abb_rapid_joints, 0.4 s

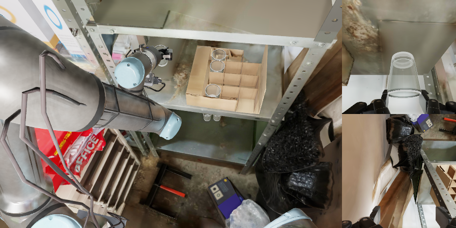R joints 44 -127 110 -95 -69 -42, 376 -370 425, 50 0 -87, 0 100 0, 87. L joints 65 -61 125 -208 -69 -14, 677 238 118, 84 0 -55, 0 100 0, 53. Camera 72 -1 751, 46 19 -87, 20 -97 -11
T_ROB_R: MoveAbsJ [44.0,-126.8,110.1,-95.1,-69.2,-41.9], vmax, fine, tool0;
T_ROB_R: g_MoveTo 86.9;
T_ROB_L: MoveAbsJ [64.7,-60.7,124.6,-208.4,-69.2,-14.2], vmax, fine, tool0;
T_ROB_L: g_MoveTo 53.0;

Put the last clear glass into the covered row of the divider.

T_ROB_R: g_MoveTo 87.6;
T_ROB_L: MoveAbsJ [60.3,-63.0,125.9,-208.5,-65.1,-16.2], vmax, fine, tool0;
T_ROB_L: g_MoveTo 12.9;
